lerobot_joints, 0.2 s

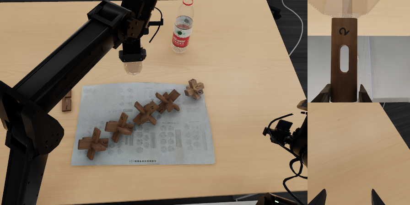R joints -20 31 34 -43 0 0, 203 -379 142, 67 -26 -70, -37 -93 0, 45. L joints -35 129 130 -44 -30 156, 533 30 200, 77 4 -63, -4 100 2, 28. Camera -1 4 704, 46 -5 -88, -5 -100 3
{"right_j1.pos": -20.1, "right_j2.pos": 31.4, "right_j3.pos": 34.0, "right_j4.pos": -43.2, "right_j5.pos": 0.0, "right_j6.pos": 0.2, "right_grip.pos": 52, "left_j1.pos": -34.9, "left_j2.pos": 129.1, "left_j3.pos": 129.6, "left_j4.pos": -44.1, "left_j5.pos": -29.6, "left_j6.pos": 155.7, "left_grip.pos": 32}

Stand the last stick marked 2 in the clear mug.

{"right_j1.pos": -20.1, "right_j2.pos": 31.4, "right_j3.pos": 34.0, "right_j4.pos": -43.2, "right_j5.pos": 0.0, "right_j6.pos": 0.2, "right_grip.pos": 52, "left_j1.pos": -35.0, "left_j2.pos": 127.3, "left_j3.pos": 120.4, "left_j4.pos": -36.4, "left_j5.pos": -29.7, "left_j6.pos": 155.5, "left_grip.pos": 0}
